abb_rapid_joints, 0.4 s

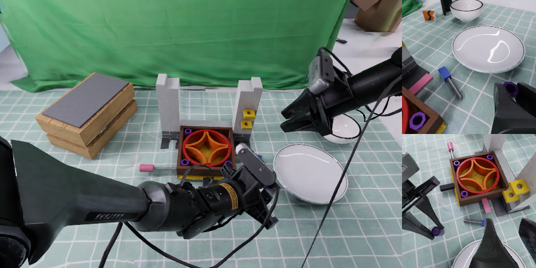R joints -4 104 -77 43 61 -95, 383 -162 174, 19 67 -72, 96 -26 0, 35. L joints -58 111 -52 4 -26 -1, 276 -121 76, 47 -74 -48, -85 -53 -2, 19. Camera 12 29 517, 69 -2 -73, 1 -100 3
T_ROB_R: MoveAbsJ [-4.3,103.5,-77.3,43.4,61.3,-94.9], vmax, fine, tool0;
T_ROB_R: g_MoveTo 35.2;
T_ROB_L: MoveAbsJ [-57.6,111.2,-52.5,3.7,-26.5,-0.6], vmax, fine, tool0;
T_ROB_L: g_MoveTo 18.5;

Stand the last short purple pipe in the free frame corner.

T_ROB_R: g_MoveTo 36.0;
T_ROB_L: MoveAbsJ [-41.8,110.2,-51.7,15.8,-38.0,-8.9], vmax, fine, tool0;
T_ROB_L: g_MoveTo 0.0;
